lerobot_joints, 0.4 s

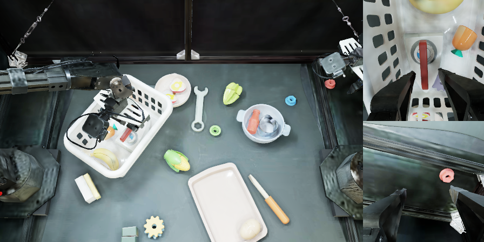R joints -89 -7 38 1 59 -104, 279 -460 96, 1 0 -100, 96 27 1, 61. L joints 29 4 25 -6 64 153, 142 166 84, -11 1 -99, 54 84 -5, 32. Camera -222 7 851, 44 1 -90, 1 -100 -1
{"right_j1.pos": -88.8, "right_j2.pos": -7.3, "right_j3.pos": 37.5, "right_j4.pos": 0.6, "right_j5.pos": 59.5, "right_j6.pos": -103.6, "right_grip.pos": 100, "left_j1.pos": 28.6, "left_j2.pos": 4.5, "left_j3.pos": 25.1, "left_j4.pos": -5.6, "left_j5.pos": 63.9, "left_j6.pos": 153.0, "left_grip.pos": 52}

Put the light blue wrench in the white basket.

{"right_j1.pos": -88.8, "right_j2.pos": -7.3, "right_j3.pos": 37.5, "right_j4.pos": 0.6, "right_j5.pos": 59.5, "right_j6.pos": -103.6, "right_grip.pos": 100, "left_j1.pos": 28.6, "left_j2.pos": 2.9, "left_j3.pos": 11.1, "left_j4.pos": -5.5, "left_j5.pos": 78.8, "left_j6.pos": 149.0, "left_grip.pos": 54}
